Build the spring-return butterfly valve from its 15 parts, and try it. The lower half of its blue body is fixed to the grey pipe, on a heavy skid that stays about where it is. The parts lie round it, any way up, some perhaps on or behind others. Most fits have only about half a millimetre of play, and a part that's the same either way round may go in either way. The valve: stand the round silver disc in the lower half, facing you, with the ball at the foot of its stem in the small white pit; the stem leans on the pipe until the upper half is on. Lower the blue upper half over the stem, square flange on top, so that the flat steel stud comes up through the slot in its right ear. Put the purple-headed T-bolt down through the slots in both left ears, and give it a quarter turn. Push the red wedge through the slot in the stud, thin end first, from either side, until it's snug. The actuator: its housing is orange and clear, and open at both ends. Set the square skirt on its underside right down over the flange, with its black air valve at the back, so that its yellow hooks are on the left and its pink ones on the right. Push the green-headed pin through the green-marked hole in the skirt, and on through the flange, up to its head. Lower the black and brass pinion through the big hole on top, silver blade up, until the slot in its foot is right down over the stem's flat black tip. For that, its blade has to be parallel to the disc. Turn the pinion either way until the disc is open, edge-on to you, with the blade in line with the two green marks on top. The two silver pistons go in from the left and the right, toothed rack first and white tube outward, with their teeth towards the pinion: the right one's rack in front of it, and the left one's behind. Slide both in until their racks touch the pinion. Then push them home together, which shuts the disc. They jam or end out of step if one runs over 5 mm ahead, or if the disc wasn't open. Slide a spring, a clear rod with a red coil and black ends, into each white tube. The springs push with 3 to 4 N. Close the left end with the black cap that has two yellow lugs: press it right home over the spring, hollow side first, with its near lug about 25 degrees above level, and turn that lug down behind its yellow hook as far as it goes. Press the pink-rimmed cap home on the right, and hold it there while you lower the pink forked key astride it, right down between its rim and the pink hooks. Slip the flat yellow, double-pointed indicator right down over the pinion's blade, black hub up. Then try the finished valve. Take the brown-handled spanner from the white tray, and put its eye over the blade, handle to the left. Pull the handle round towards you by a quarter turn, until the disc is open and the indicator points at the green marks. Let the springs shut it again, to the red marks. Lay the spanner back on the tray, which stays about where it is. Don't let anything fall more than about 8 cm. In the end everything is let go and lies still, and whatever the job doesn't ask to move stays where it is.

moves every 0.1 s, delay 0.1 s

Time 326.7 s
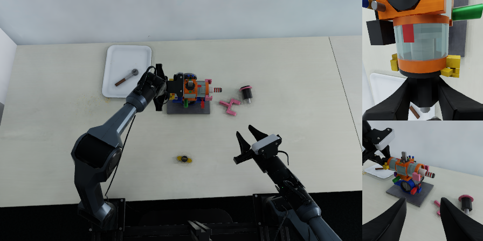C570 R553695315456524587589500545042 L487716361513590541499541409036

L537481503527507488490
L539481501526508487490
L538484498522509488490
L538487495518509489490
